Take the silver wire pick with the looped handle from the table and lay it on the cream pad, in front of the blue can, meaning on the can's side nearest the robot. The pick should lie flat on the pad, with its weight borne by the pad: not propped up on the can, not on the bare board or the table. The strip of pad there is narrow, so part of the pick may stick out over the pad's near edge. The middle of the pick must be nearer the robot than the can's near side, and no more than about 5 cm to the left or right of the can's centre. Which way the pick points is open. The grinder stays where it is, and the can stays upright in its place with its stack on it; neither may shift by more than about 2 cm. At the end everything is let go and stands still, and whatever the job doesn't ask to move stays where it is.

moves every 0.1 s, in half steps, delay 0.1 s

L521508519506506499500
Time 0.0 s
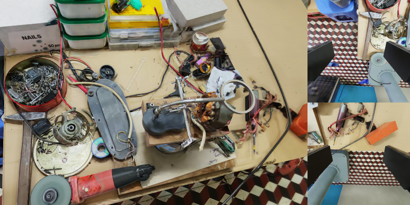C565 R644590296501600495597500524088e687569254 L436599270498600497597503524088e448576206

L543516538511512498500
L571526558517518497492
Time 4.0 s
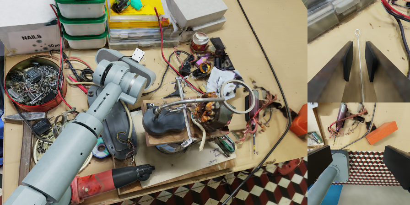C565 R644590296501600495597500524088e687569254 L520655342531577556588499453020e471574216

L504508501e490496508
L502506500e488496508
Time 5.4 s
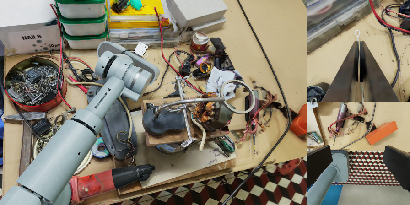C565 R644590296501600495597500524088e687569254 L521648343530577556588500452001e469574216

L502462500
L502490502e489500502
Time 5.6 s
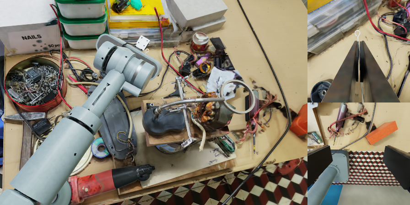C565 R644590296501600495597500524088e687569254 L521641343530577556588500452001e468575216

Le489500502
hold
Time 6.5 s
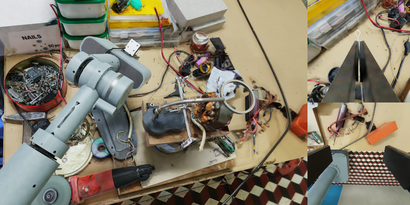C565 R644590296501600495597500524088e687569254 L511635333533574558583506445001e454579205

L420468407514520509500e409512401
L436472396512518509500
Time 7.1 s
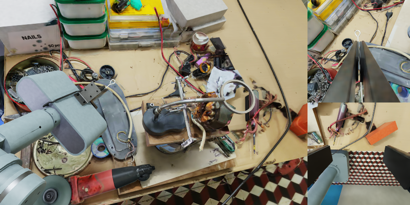C565 R644590296501600495597500524088e687569254 L493625299539568562568525431001e427580171

L528508369519520508500
L534514368517520508500
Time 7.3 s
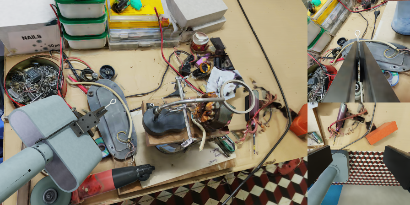C565 R644590296501600495597500524088e687569254 L494624289541565564563531429001e424578160

L538514371517522508500
L540514371515520507500
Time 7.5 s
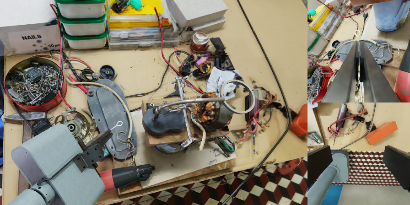C565 R644590296501600495597500524088e687569254 L499625273545560566554540426001e423575143

L542512372515518507500
L559516384508510510500
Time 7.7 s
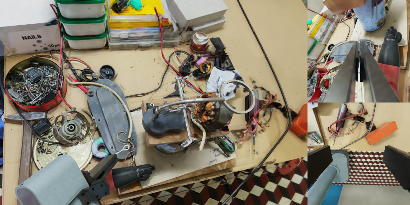C565 R644590296501600495597500524088e687569254 L504626259548557566547547425001e423572131

L577520398499502512500
L602514442500500510500e615520441
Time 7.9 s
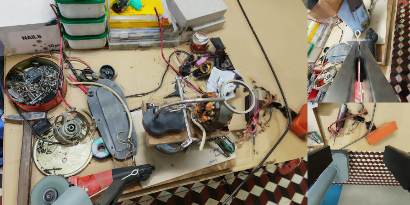C565 R644590296501600495597500524088e687569254 L508628250548558566542550425001e427570122

L619516478502502511500e625532480
L623512516504502511500
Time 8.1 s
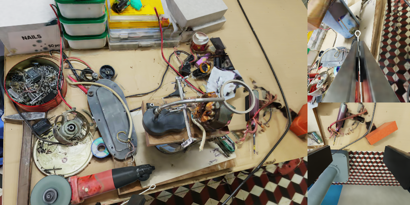C565 R644590296501600495597500524088e687569254 L522630242545560566539553425001e444573115

L620510540502500509500
L618510550502502511500e624538551
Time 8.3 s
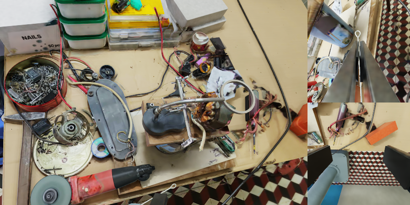C565 R644590296501600495597500524088e687569254 L532632243543562566536555425001e455577115

L615508553502502511500e621528556
L597514553502502509500
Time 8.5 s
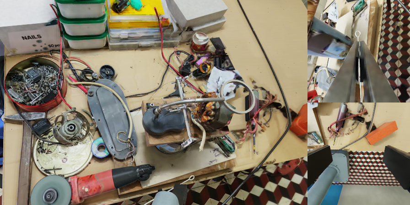C565 R644590296501600495597500524088e687569254 L545634248541563566533557425001e469581120

L579522550503500507500
L545534546
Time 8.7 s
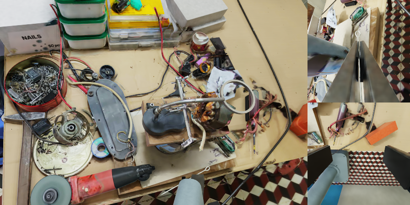C565 R644590296501600495597500524088e687569254 L558636255539564566530559425001e482583127

L516542542
L497538534e485516544
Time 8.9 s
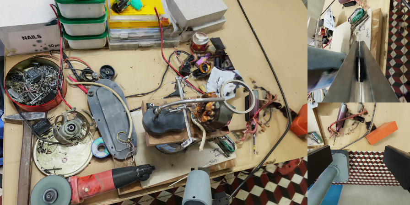C565 R644590296501600495597500524088e687569254 L562640259538564567530560425001e487584132

L495530525e478516538
L495522515
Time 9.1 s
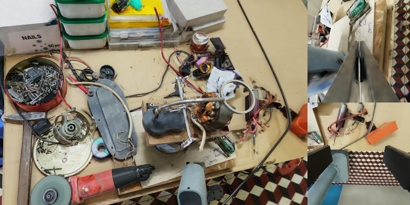C565 R644590296501600495597500524088e687569254 L561644263538564567530559425001e486585136

L496516507
L500512502
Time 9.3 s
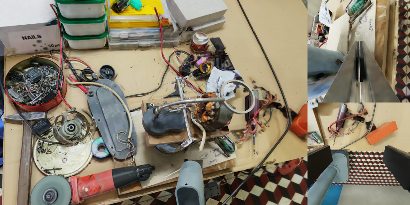C565 R644590296501600495597500524088e687569254 L561646264538564567530560426001e484586138

L500508502
Le490504508
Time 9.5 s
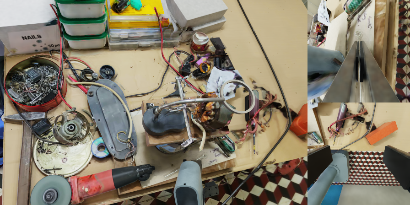C565 R644590296501600495597500524088e687569254 L561647264538564567530560425001e484586138

Le488504508
hold
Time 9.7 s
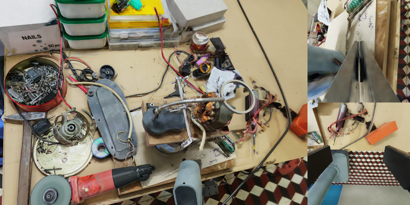C565 R644590296501600495597500524088e687569254 L561648264538564567531560426001e483587139

hold
hold
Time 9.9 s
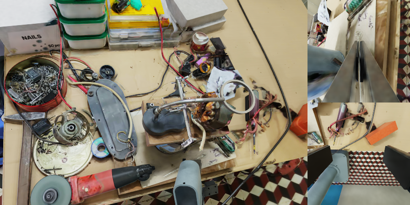C565 R644590296501600495597500524088e687569254 L561648264538564567530560426001e483587139

L500500500500500500514
L500500498500500500512
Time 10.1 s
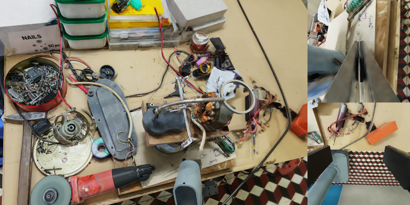C565 R644590296501600495597500524088e687569254 L561648264538564567530560426001e483587139

hold
hold
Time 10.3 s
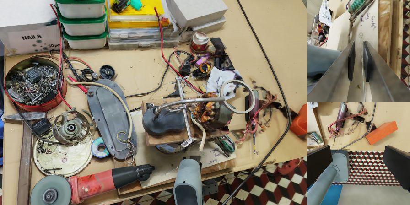C565 R644590296501600495597500524088e687569254 L560647265538563567530560426012e483587139

hold
hold
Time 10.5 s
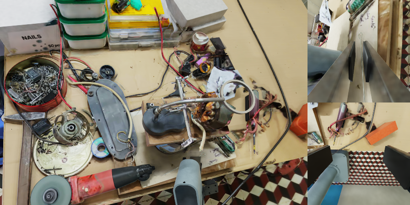C565 R644590296501600495597500524088e687569254 L560647265538563567530560426012e483587139

L501486494
L500472490
L500450471500500500513
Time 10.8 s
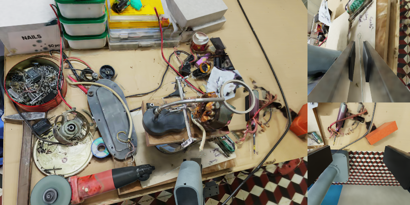C565 R644590296501600495597500524088e687569254 L560646264538564567530560426012e483586138

L501432457500502500513
L504436452500502500517
